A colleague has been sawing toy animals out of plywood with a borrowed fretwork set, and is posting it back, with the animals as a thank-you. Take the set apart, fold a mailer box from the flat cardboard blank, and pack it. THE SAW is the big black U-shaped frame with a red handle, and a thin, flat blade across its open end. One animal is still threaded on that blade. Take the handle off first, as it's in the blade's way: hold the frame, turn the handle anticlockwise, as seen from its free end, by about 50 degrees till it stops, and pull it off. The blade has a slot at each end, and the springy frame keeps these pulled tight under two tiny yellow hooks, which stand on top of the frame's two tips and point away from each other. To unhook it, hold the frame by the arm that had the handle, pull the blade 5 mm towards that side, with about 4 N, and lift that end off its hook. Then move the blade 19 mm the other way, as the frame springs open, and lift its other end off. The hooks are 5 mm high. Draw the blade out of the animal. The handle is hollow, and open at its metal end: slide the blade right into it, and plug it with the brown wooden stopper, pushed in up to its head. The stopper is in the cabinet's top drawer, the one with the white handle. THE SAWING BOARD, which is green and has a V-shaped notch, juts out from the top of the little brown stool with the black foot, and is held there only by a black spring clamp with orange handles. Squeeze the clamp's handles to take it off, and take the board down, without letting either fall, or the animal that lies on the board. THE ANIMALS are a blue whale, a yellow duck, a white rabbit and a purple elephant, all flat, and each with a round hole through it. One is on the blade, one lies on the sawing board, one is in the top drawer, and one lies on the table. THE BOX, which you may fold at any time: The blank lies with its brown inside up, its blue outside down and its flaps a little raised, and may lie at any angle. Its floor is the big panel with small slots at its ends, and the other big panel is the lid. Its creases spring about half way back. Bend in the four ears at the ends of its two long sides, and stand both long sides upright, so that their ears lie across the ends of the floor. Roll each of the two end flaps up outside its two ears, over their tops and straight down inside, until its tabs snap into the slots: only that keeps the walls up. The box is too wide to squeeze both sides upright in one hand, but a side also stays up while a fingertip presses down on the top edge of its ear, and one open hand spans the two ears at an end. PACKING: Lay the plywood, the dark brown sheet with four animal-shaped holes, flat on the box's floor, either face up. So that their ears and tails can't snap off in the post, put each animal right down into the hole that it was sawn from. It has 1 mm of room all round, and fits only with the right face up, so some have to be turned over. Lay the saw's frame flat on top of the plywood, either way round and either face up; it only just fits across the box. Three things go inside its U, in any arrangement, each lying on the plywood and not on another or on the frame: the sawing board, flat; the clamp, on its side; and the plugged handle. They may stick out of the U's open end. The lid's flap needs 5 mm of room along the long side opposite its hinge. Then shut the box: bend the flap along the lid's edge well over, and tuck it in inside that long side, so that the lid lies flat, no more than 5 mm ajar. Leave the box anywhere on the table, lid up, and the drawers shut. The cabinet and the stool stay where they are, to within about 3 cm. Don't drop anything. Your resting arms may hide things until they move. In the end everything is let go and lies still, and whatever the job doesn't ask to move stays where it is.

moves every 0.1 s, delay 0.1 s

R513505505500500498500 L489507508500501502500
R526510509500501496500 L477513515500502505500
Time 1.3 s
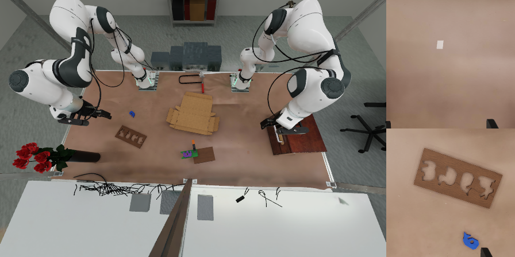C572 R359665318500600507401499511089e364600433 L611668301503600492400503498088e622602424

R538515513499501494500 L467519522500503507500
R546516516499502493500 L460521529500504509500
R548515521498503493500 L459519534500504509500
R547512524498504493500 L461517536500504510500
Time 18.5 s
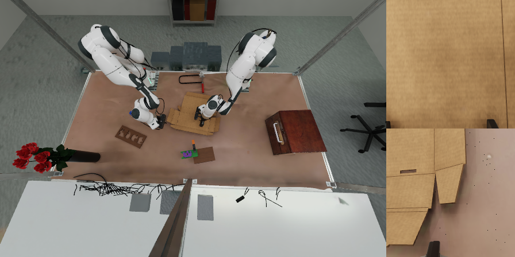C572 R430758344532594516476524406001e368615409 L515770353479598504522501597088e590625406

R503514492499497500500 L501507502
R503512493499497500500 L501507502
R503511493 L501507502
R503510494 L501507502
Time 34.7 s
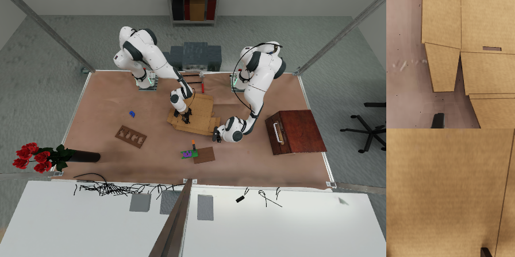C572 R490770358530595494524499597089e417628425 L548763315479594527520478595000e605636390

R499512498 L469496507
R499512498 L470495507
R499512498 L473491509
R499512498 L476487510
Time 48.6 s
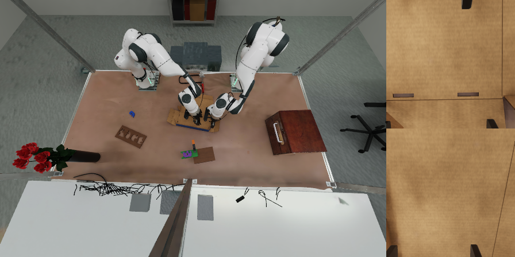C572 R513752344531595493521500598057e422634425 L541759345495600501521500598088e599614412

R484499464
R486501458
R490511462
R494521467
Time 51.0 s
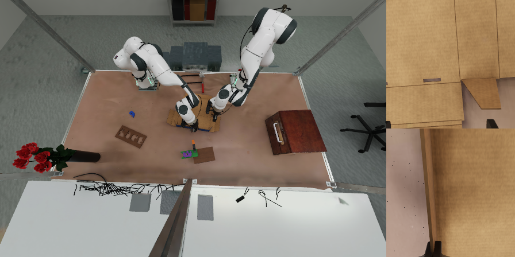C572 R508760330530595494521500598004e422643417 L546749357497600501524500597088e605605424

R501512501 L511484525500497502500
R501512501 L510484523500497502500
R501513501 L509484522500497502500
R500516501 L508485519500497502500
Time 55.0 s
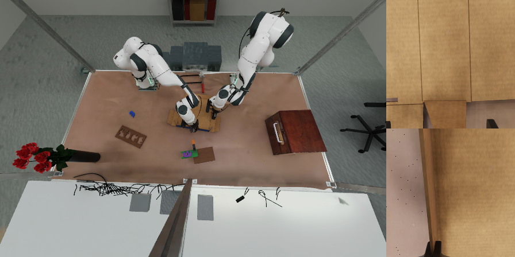C572 R508760329531595493521500598004e422643416 L545762367493600503519498598088e602608420

R499538503 L501498494497499497500
R499538503 L500499491497499497500
R499538504 L499499489498499498500
R499538504 L500501488
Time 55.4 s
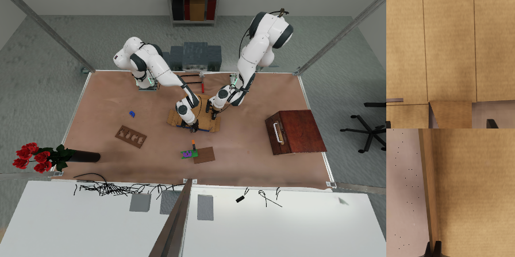C572 R508760329532595493521500598004e422643416 L545761366493600502520500598088e601609420

R499538504 L501500488
R499538504 L501500488499499498500
R499538504 L501498488498499498500
R499538504 L502496488497499498500
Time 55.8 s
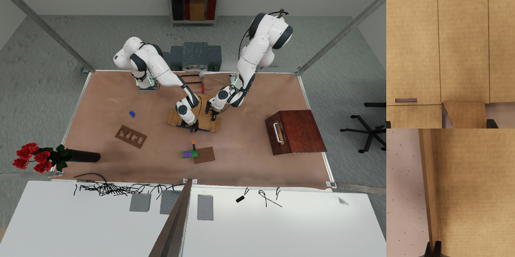C572 R508760329532595493521500598004e422643416 L544761362493600501519501598088e601609419

R499538504 L501494487497499498500
R498538505 L500492485496499499500
R498538505 L499490483495499499500
R498538506 L498488481494499499500
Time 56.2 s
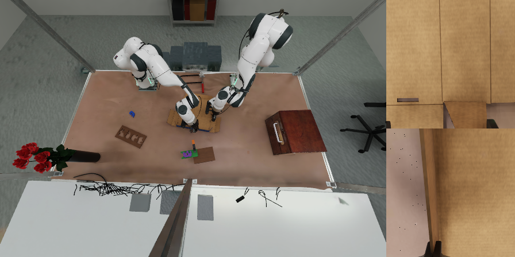C572 R508760328532594492522501598004e422643416 L544760361493600500520501598088e601609419

R498538507 L497487480494499500500
R499538508502500502497 L496485480494498500500
R499538509503499502497 L495486479494498500500
R499538509503499502497 L495487477494498500500
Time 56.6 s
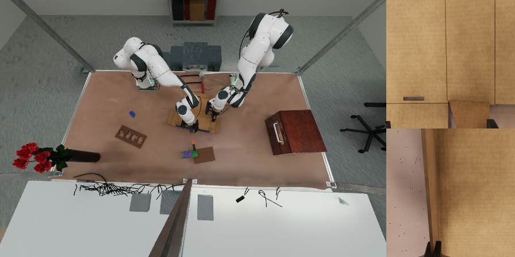C572 R508760328532594491522502598004e422643416 L544759359493600498520503598088e601609419

R499538509503499502497 L495489477494498500500
R499538509503499502497 L495491477494498500500
R499538509503499502497 L496494479495498500500
R499538509503499502497 L496496480496498500500
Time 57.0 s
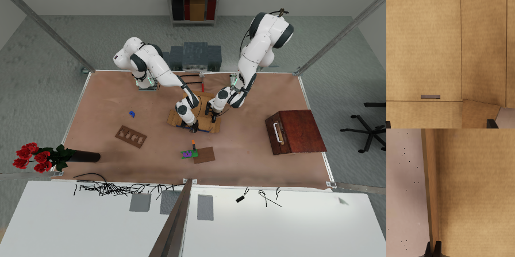C572 R508760328532594491522502598004e422643416 L543755354493600494519507598088e602609420

R499538509503499502497 L497499483497499499500
R499538509503499502497 L498501484497499499500
R499538509503499502497 L498503486
R499538509503499502497 L499504489
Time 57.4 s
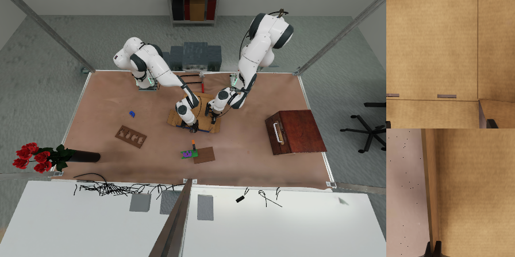C572 R508760328532594491522502598004e422643416 L542754350492599492519509598088e601609419

R499538509503499502497 L499504493
R499538509503499502497 L500503495
R499538509503499502497 L501502497
R499538509503499502497 L502502498
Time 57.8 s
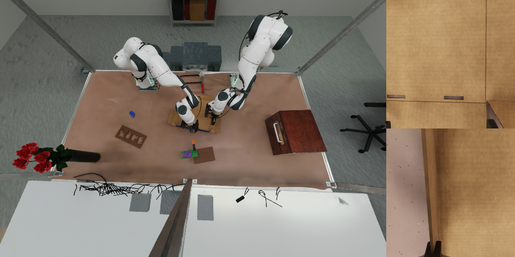C572 R508760328532594491522502598004e422643416 L541755348492599492519509598088e601610418

R499538509503499502497 L502501498
R499538509503499502497 L502501498
R499538509503499502497 L501501499
R499538509503499502497
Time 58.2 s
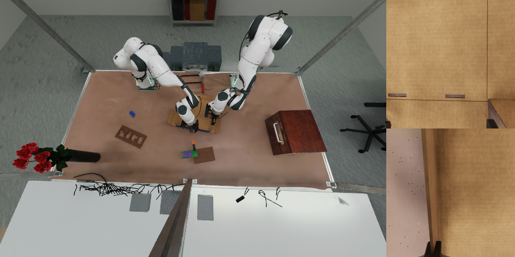C572 R508760328532594491522502598004e422643416 L541755348493599491519510598088e601610418

R499538509503499502497
R499538509503499502497
R499538509503499502497
R499538509503499502497
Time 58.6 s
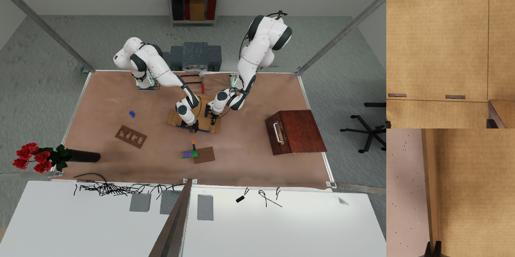C572 R508760328532594491522502598004e422643416 L541755348493599491518510598088e600610418

R499538509503499502497
R499538509503499502497 L501492500
R499538509503499502497 L501483501
R499538509503499502497 L504482510502500500500
R499538509503499502497 L507481520504501499500
R499538509503499502497 L510485534505501499500
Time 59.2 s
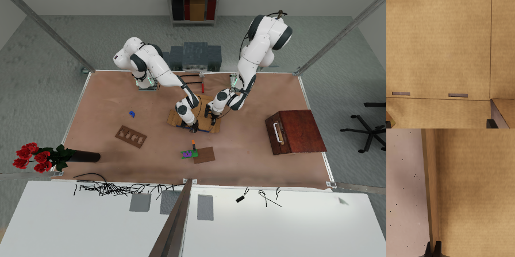C572 R508760328532594491522502598004e422643416 L541754348494599491518510598088e601610419

R499538509503499502497 L513488544507502500500
R499538509503499502497 L515493548508501501500
R499538509503499502497 L517496548508502501500
R499538509503499502497 L516502537506502501500
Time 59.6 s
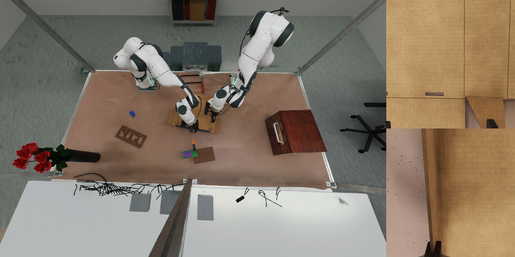C572 R508760328532594491522502598004e422643416 L543753356496600496519504598088e602607422

R499538509503499502497 L513507528504502502500
R499538509503499502497 L510512519503502502500
R499538509503499502497 L506515513502502503500
R499538509503499502497 L503516509501501503500
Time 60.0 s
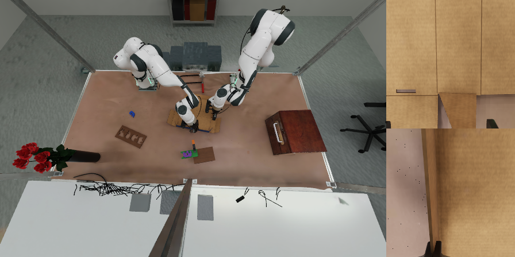C572 R508760328532594491522502598004e422643416 L546756362498600500519501598088e602607423

R499538509503499502497 L502517506501501503500
R499538509503499502497 L502515505501501503500
R499538509503500502497 L503512504
R499538509503500502497 L503506502
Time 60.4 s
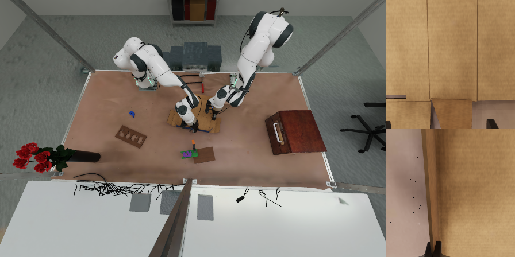C572 R508760328532594491522502598004e422643416 L545760364497600501519500598088e601608420

R499538509503500502497 L503502501
R499538509503500502497 L502500497
R499538509503500502497 L501499494
R499538509503500502497 L500499491
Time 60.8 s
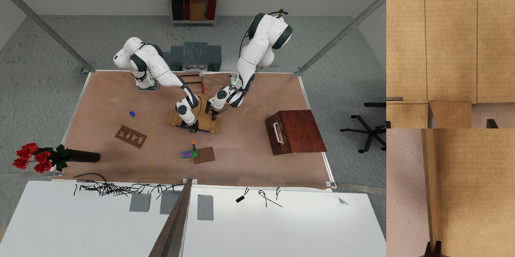C572 R508760328532594491522502598004e422643416 L546762364497600501519500598088e601609419

R499538509503500502497 L499499488
R499538509503500502497 L499499487499502502500
R499538509503500502497 L499499487
R499538509503500502497 L499498487499503502500
